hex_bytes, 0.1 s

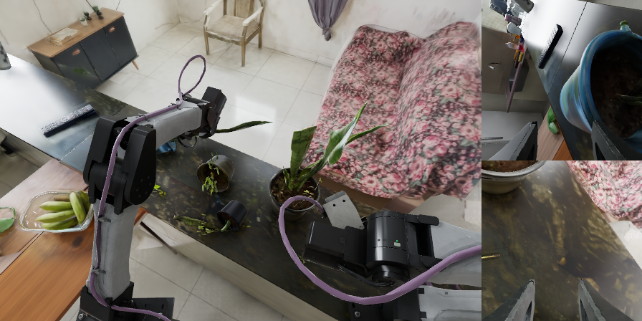R 236 525 185, 23 81 53, 87 -42 27, 31. L -238 529 538, -82 36 45, 48 86 19, 37. Camera 692, 0 80 59, 100 0 0

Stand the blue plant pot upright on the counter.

7D189C81F7D17D2864A5B85A8947F986B81280B99F
